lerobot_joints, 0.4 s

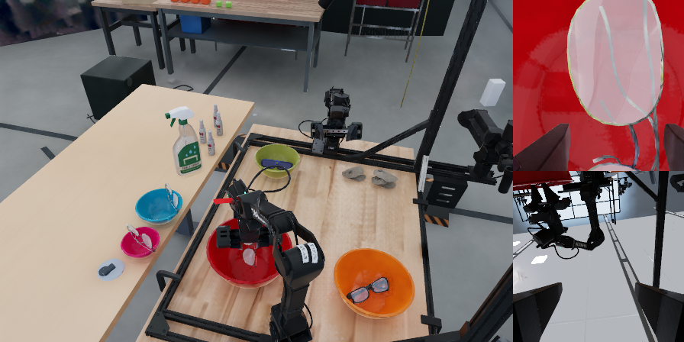R joints 8 0 2 6 8 6, -11 -222 241, -1 99 13, -99 -2 13, 80. L joints 39 85 56 -48 5 19, 177 221 107, 8 -22 -97, -94 -33 0, 41. Camera -33 887 981, 21 -74 -64, -96 -27 0
{"right_j1.pos": 8.2, "right_j2.pos": 0.1, "right_j3.pos": 1.6, "right_j4.pos": 6.2, "right_j5.pos": 7.9, "right_j6.pos": 6.3, "right_grip.pos": 100, "left_j1.pos": 39.4, "left_j2.pos": 84.9, "left_j3.pos": 56.4, "left_j4.pos": -47.6, "left_j5.pos": 4.6, "left_j6.pos": 19.0, "left_grip.pos": 51}

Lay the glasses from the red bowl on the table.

{"right_j1.pos": 8.2, "right_j2.pos": 0.1, "right_j3.pos": 1.6, "right_j4.pos": 6.2, "right_j5.pos": 7.9, "right_j6.pos": 6.3, "right_grip.pos": 100, "left_j1.pos": 39.4, "left_j2.pos": 83.5, "left_j3.pos": 61.5, "left_j4.pos": -54.0, "left_j5.pos": 4.6, "left_j6.pos": 19.0, "left_grip.pos": 43}
